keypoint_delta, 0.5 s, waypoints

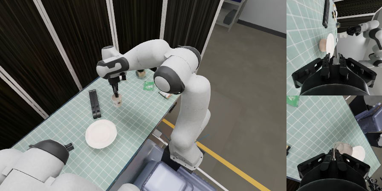R -184 862 654, 5 96 -29, 14 -29 -95, 7. L -421 899 305, 76 25 60, 19 -97 15, 30. Camera 1049, 0 80 60, 100 0 0

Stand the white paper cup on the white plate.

R418501312496504529498507519 L500500500499504499501496501
